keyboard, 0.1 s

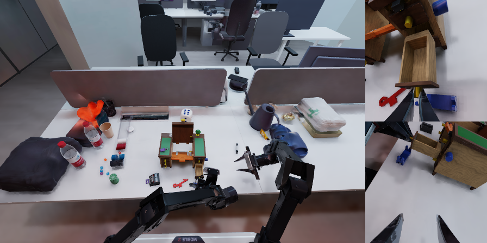R 300 762 410, -86 51 3, -16 -33 93, 40. L 97 789 342, -25 58 77, 91 42 -2, 9. Camera 865, 1 72 69, 100 -1 0

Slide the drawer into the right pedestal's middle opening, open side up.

L> w3 x9
